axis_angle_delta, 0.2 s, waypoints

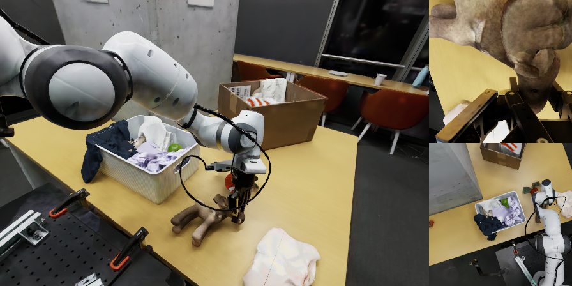R 609 -279 47, -38 -17 -91, 92 -4 -38, 37. Camera 168 -435 621, 72 44 -54, 55 -83 6

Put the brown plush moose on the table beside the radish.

position: -0.1 -0.1 0.0; rotation: -0.73 -0.64 0.22 0.4; gripper: 6.2
